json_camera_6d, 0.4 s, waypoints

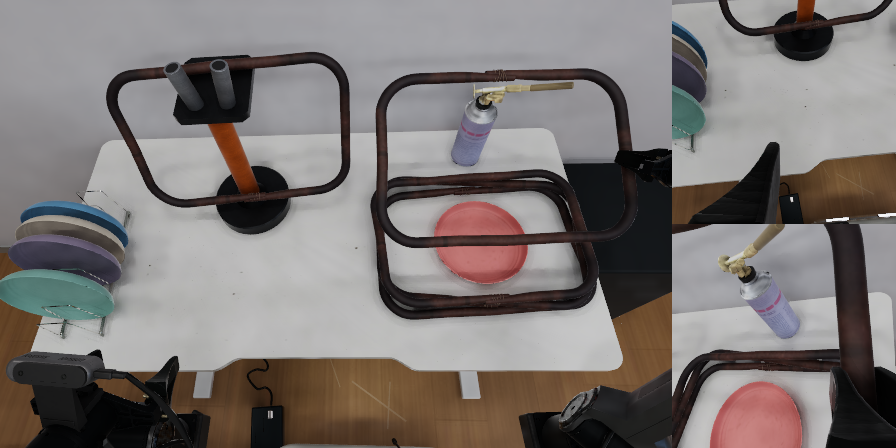R 512 -116 706, -39 -36 84, 91 -4 41, 18. L -264 182 525, 10 -36 93, 99 4 -9, 100. Camera 844, -5 -46 -88
{"right": {"position": [0.512, -0.116, 0.706], "rotation": [0.115, -0.930, -0.348, 0.912, -0.040, 0.409], "gripper": 0.018}, "left": {"position": [-0.264, 0.182, 0.525], "rotation": [0.010, -0.933, -0.360, 0.995, 0.045, -0.090], "gripper": 0.100}}

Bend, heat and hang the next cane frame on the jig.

{"right": {"position": [0.504, -0.114, 0.704], "rotation": [0.135, -0.928, -0.348, 0.892, -0.039, 0.451], "gripper": 0.000}, "left": {"position": [-0.264, 0.182, 0.525], "rotation": [0.009, -0.933, -0.360, 0.995, 0.045, -0.090], "gripper": 0.100}}
